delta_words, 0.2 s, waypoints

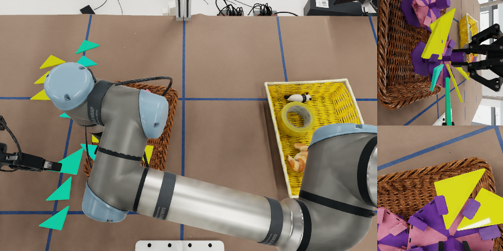R -186 652 198, 0 100 0, -35 0 -94, 27. L -331 615 117, 88 47 -7, 47 -88 -5, 5. Camera 812, 1 94 35, 100 -1 0

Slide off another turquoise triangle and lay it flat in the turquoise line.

R close 27 L left 109 up 21 away 2 ccw 4 tipleft 2 close 5
